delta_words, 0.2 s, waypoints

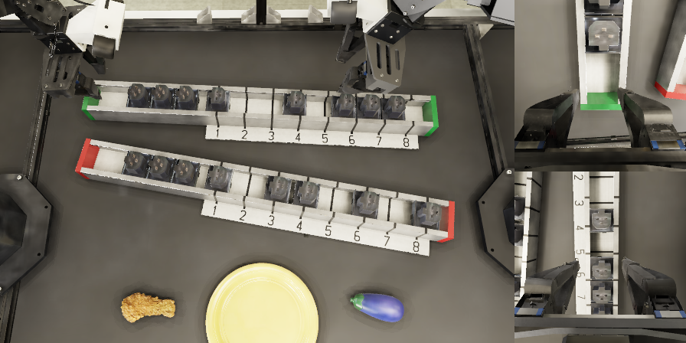R 130 527 339, -41 91 1, 6 1 100, 51. L -280 599 366, 17 99 -1, -5 -1 -100, 45. Camera 684, -1 95 32, 100 1 0

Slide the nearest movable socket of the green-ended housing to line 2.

R left 35 down 5 away 1 tipaway 1 tipleft 1 open 1 L right 1 down 4 near 4 tipaway 0 close 1
